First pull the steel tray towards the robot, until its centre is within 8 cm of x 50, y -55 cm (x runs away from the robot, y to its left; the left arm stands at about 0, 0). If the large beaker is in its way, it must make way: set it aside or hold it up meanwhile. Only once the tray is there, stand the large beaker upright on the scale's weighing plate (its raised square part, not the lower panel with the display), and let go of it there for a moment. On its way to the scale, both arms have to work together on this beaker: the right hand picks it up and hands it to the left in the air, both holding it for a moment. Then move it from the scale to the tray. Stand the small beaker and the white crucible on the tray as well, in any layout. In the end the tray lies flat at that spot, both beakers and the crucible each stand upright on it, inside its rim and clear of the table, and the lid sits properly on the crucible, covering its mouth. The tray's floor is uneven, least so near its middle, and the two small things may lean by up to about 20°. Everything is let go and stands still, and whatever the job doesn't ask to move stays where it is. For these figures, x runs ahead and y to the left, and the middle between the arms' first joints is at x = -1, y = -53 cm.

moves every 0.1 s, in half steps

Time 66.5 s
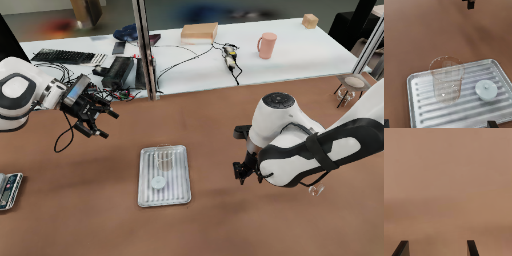C547 R554680356501600500599499510058e613534292 L438653392578561487483500401088e335591293

R569498493
R569496493
R569496493
R570496492
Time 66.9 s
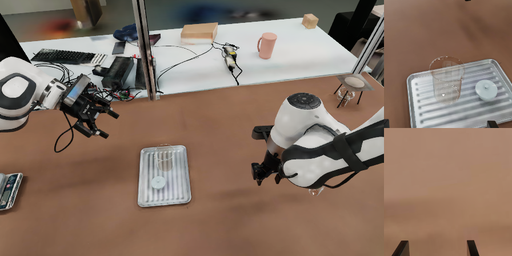C547 R568680354501600500599499510058e621532288 L438653392578561487483500401088e335591293

R569498493
R569498493
R569498493
R570496492
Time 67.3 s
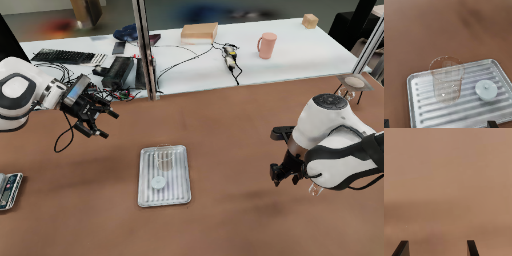C547 R580679353501600500599499510058e629531285 L438653392578561487483500401088e335591293

R569496493
R569496493
R568498491
R568498491
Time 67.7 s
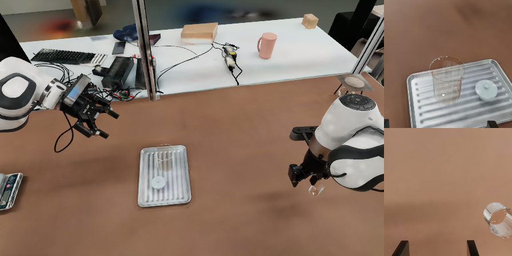C547 R596678352500600501600500510058e638531279 L438653392578561487483500401088e335591293

R539498493
R533498494
R533500494
R542500494
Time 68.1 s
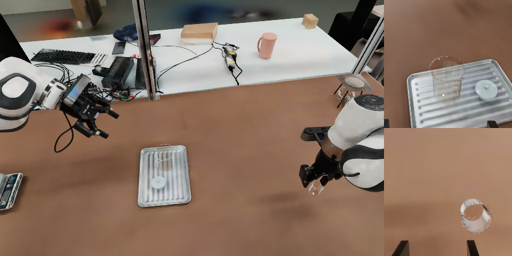C547 R604678352500600501600500510058e641531275 L438653392578561487483500401088e335591293

R528498494
R520498494
R518500495
R520500496
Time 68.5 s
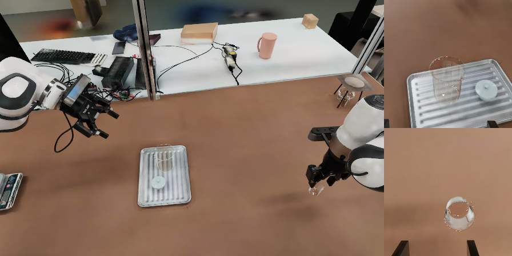C547 R608678351500600501599500510058e643531273 L438653392578561487483500401088e335591293

R515500494
R515500494
R515498494
R515498494
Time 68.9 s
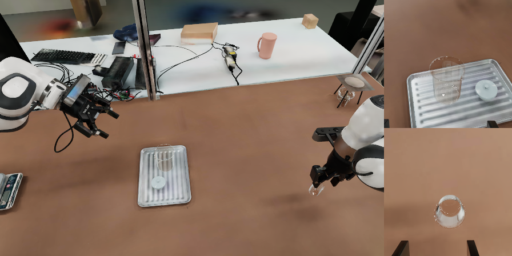C547 R611678351500600501599500510058e645531271 L438653392578561487483500401088e335591293

R509500495
R503502496
hold
hold
R501516511
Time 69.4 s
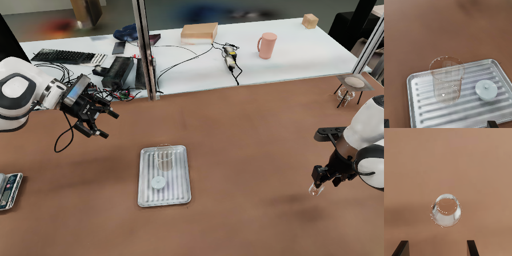C547 R612678351500600501599500510058e644531272 L438653392578561487483500401088e335591293

R503530523
R505546531
R503548530
R500548518
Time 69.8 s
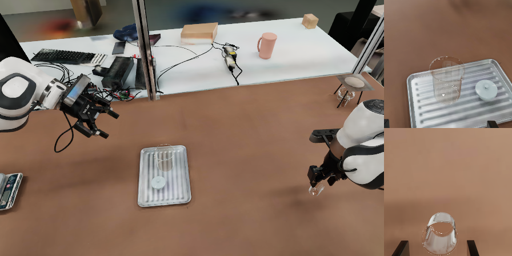C547 R613687356501600500599499510058e636531285 L438653392578561487483500401088e335591293

R499548507
R498536501
R498526501
R500510500
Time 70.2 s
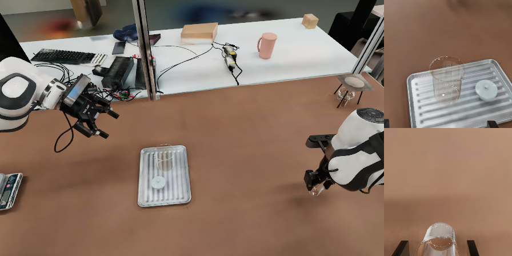C547 R613693357500600500599500510058e628533293 L438653392578561487483500401088e335591293

hold
R500500500499500498460
R500500500499500498460
R500500500500500500460
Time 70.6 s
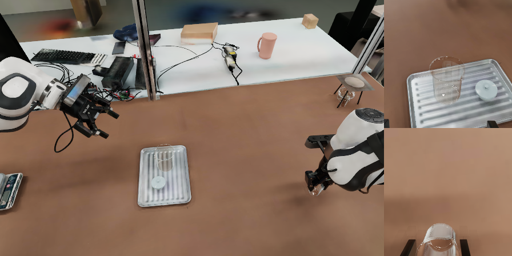C547 R613693357501600500599499510041e628533293 L438653392578561487483500401088e335591293

R502502499500500500460
R499476498500500500464
R499450498500500500465
R482436500500498500465
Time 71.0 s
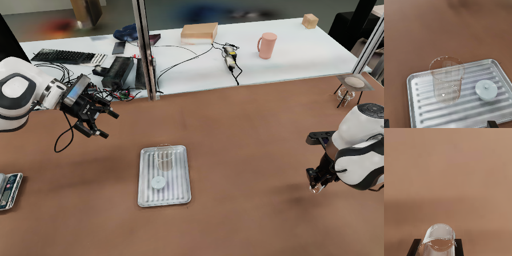C547 R612687357500600501599499511035e633532289 L438653392578561487483500401088e335591293

R469446501498494501490
R442480502499488498490
R433496506499486498490
R433504506500488500490
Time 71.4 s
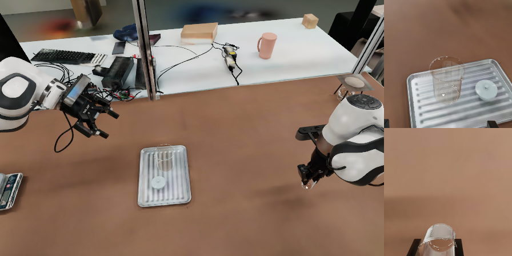C547 R601683357501600500598499519035e634531285 L438653392578561487483500401088e335591293

R432502509500488500490
R432500509500488500490
R431502507500488500490
R433502506500486500490
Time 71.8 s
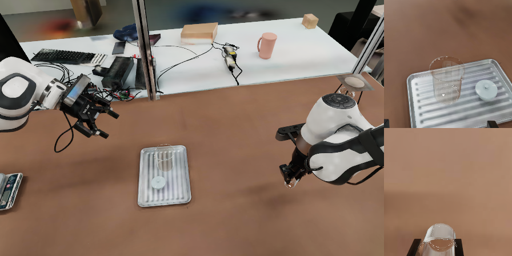C547 R587683359501600501596499529035e627532289 L438653392578561487483500401088e335591293

R435502505498486501490
R433500506497488499490
R431502507499488498490
R431502507500486500490
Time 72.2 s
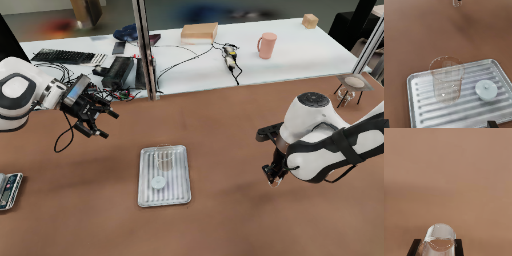C547 R573683360501600501592499538035e619533292 L438653392578561487483500401088e335591293

R433502506500488500490
R434500508498488501490
R433502506499486498490
R432502505498486501490
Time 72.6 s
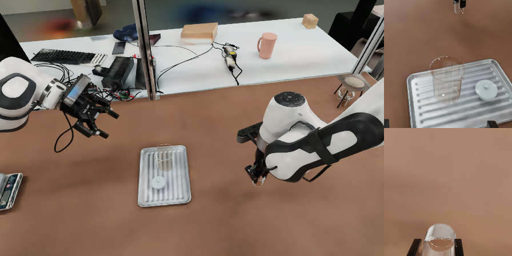C547 R561684361501600500589499546035e612535294 L438653392578561487483500401088e335591293

R433502506500488500490
R431500507498488501490
R430502505499486498490
R430502505500486500490
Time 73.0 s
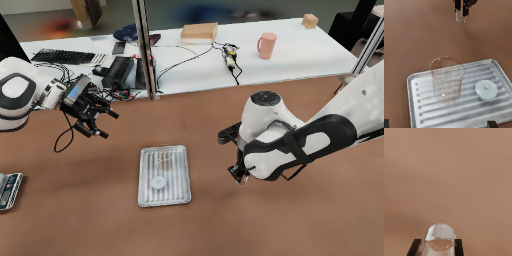C547 R545684362501600501583499556035e603539297 L438653392578561487483500401088e335591293

R433502506500488500490
R435500505498488501490
R433500506497488499490
R430502505497486499490
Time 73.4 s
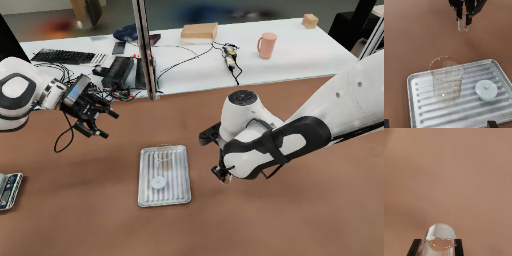C547 R533684363500600501578499563035e598542299 L438653392578561487483500401088e335591293

R430502505499486498490
R431502507500488500490
R433500506500488500490
R433502506500486500490
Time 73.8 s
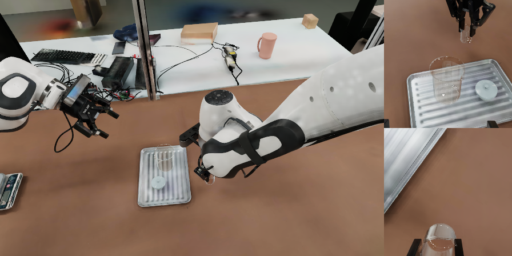C547 R517685364500600501570499571035e590548302 L438653392578561487483500401088e335591293

R433502506499486498490
R431500507499486498490
R434500508499488498490
R460500506500494500490
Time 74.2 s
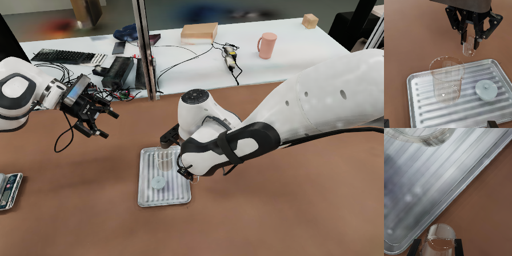C547 R504685366501600501564499577035e583554304 L438653392578561487483500401088e335591293

R468500504500494500490
R467498502500492500490
R458498502498492501490
R471502502
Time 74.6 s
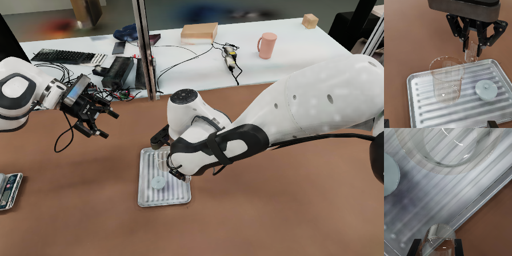C547 R497686366500600501560499580035e580557305 L438653392578561487483500401088e335591293

R480500504500496500490
R480498501
R480500501500496500490
R483500502
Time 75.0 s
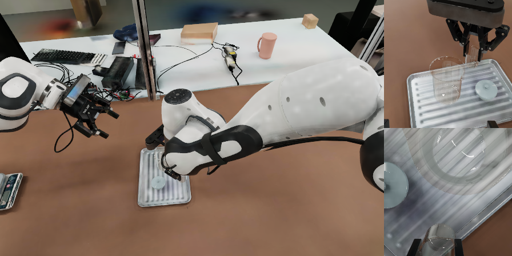C547 R494686366500600501558499582035e578559306 L438653392578561487483500401088e335591293

R485500501499496498490
R484498500
R485498501
R492500502
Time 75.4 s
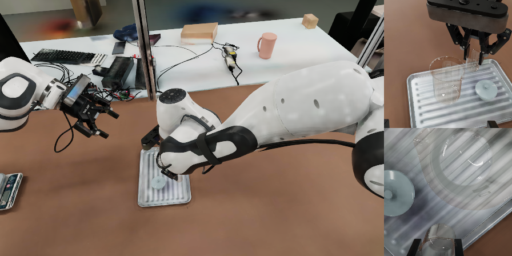C547 R491686367501600500556499583035e577561307 L438653392578561487483500401088e335591293

hold
hold
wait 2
R500516500
R503534501
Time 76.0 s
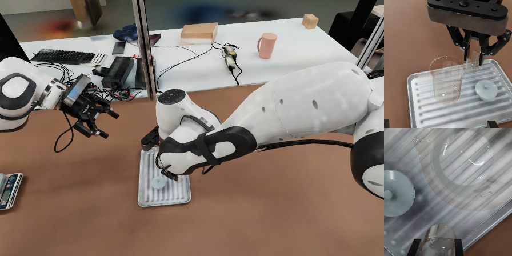C547 R491688366501600500557499583035e577562307 L438653392578561487483500401088e335591293

R502536504
R499526503
R498506501
R500504500
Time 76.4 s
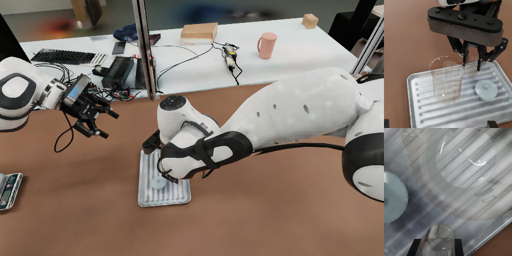C547 R491691367501600501557499582035e575564308 L438653392578561487483500401088e335591293

R500504500498498501517
R500504500498498501517
R500504500500500500517
R499502498500500500510
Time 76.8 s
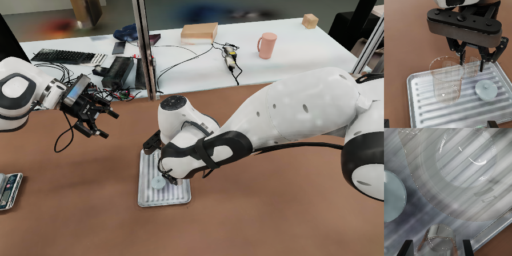C547 R491692367501600500556499583050e575564308 L438653392578561487483500401088e335591293

R497474499
R501448502
R508416498
R512404493
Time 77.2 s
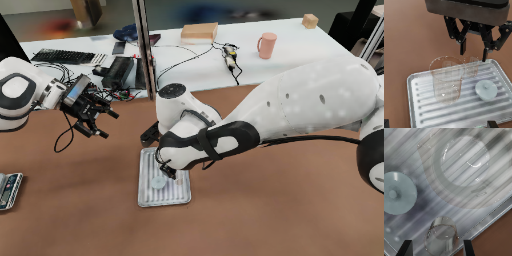C547 R491682367500600500556500583052e578560307 L438653392578561487483500401088e335591293

R522406486
R529410482
R529430482
R522446486
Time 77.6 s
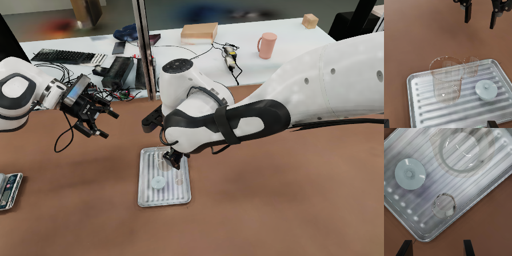C547 R495662364500600500556500583052e587549302 L438653392578561487483500401088e335591293

R512478493
R505496497
R502504499
hold
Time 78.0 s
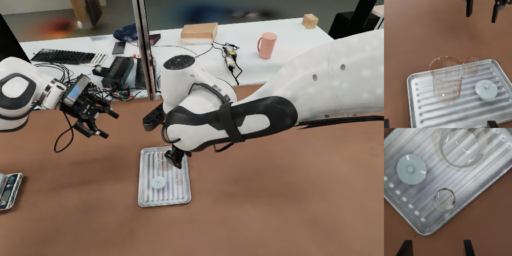C547 R496661363501600500556500583052e588548301 L438653392578561487483500401088e335591293

hold
hold
hold
hold
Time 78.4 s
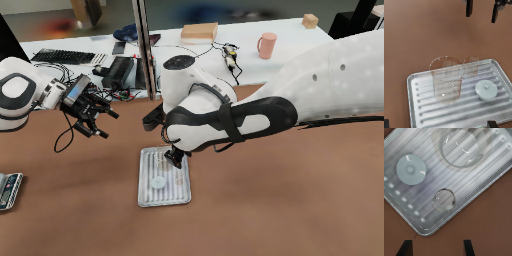C547 R496661363501600500556500583052e588548301 L438653392578561487483500401088e335591293

hold
hold
hold
hold
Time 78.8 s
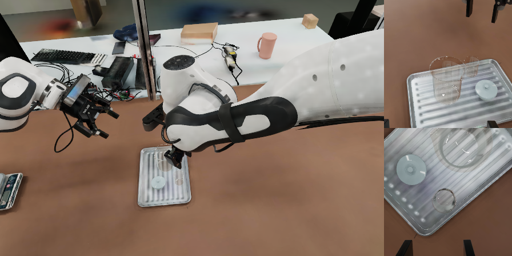C547 R496661363501600500556499583052e588548301 L438653392578561487483500401088e335591293

hold
hold
hold
hold
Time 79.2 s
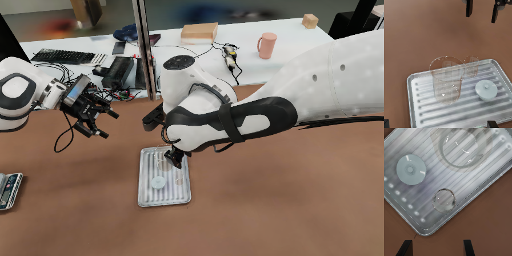C547 R496661363501600500556499583052e588548301 L438653392578561487483500401088e335591293

done
